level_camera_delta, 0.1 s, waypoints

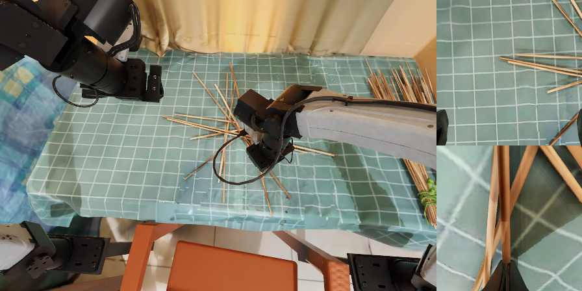R 113 520 197, 1 100 -1, 85 0 52, 3. L -183 319 286, 4 89 45, 100 1 -10, 98. Camera 542, -3 90 43, 100 3 0

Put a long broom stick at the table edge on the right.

R501498500500500500497 L500500500500500500500
